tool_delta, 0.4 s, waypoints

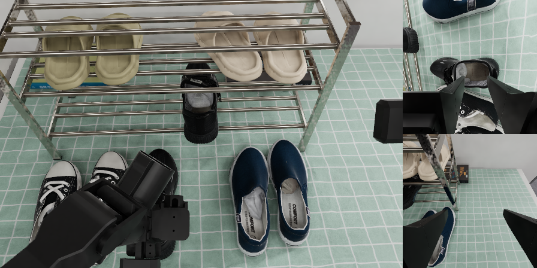R 348 430 352, -1 66 75, 100 -1 2, 86. L -86 596 228, 17 91 37, 0 38 -93, 34. Camera 746, 0 81 58, 100 0 0

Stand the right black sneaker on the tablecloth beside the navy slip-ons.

R500500500 L552357517512498484500
